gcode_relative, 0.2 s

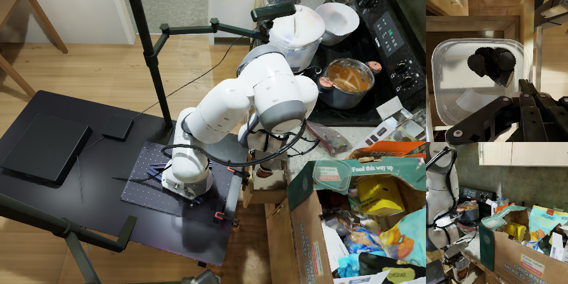R 261 198 402, -1 -17 -99, -98 -21 4, 1. Camera 161 -354 1513, -12 47 -88, 97 24 0

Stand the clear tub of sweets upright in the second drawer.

G91 G1 X7.9 Y-0.4 Z-25.2 A-0.7 B0.3 C-0.8 S0.0
